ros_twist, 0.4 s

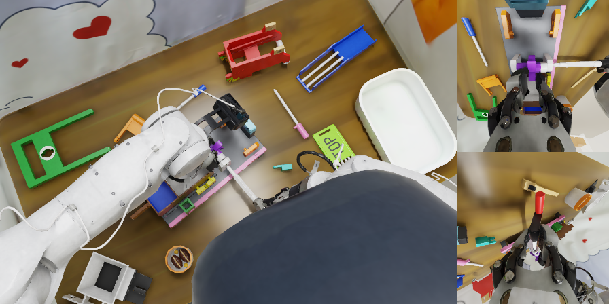R 219 -79 80, 13 56 -82, -21 82 53, 19. L 378 -16 108, 5 -21 -98, -97 -25 1, 13. Camera 179 25 1030, 20 -9 -98, -42 -91 0

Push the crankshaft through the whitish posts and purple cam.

right_twist: {linear: {x: 0.000, y: 0.000, z: 0.000}, angular: {x: -0.01, y: 0.00, z: 0.00}}
right_gripper: {position: 0.000}
left_twist: {linear: {x: 0.000, y: 0.001, z: -0.025}, angular: {x: 0.00, y: 0.00, z: 0.00}}
left_gripper: {position: 0.000}
